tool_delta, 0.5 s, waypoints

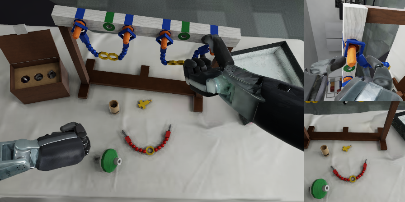R 149 427 327, -14 19 97, 9 98 -18, 39, tips 9 13 127, 9 80 144, -2 35 87, -18 32 83, -36 29 82. L -136 561 151, 20 79 58, 95 0 -32, 23, tips -8 13 126, -5 66 144, 4 34 85, 21 31 80, 37 31 78. Camera 757, 6 91 41, 100 -7 0

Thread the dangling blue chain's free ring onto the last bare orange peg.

R500500500500500500530t501491500i500511499l500500500 L500500500500500500506t500500500i500499500m500500500l500500500
